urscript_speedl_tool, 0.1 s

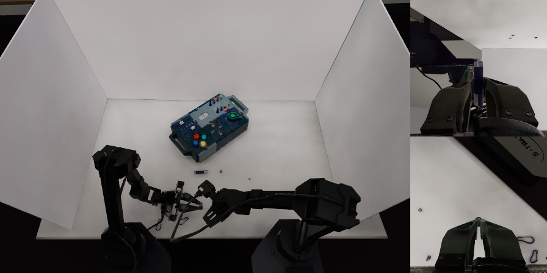R 46 969 233, 2 100 0, -77 1 -64, 2. L -45 972 268, 95 26 -15, 15 2 99, 12. Camera 1078, -2 86 51, 100 2 0

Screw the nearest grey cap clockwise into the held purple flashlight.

speedl(in_tool([-0.040, 0.012, -0.045, 0.02, 0.01, -0.70]), a=5) # right
rq_move(255) # right
speedl(in_tool([0.000, 0.000, 0.000, 0.00, 0.00, 0.00]), a=5) # left
rq_move(255) # left
